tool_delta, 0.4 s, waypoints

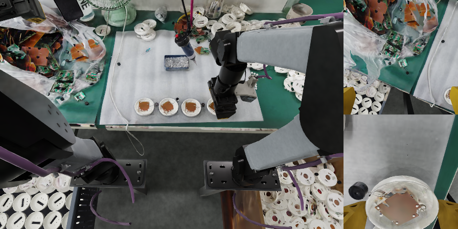R 151 521 298, 1 100 -4, 12 -4 -99, 64. L -328 246 329, -17 88 45, 92 -1 38, 93. Camera 768, 0 89 45, 100 0 0

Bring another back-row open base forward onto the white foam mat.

R496497512503500501487 L500500500
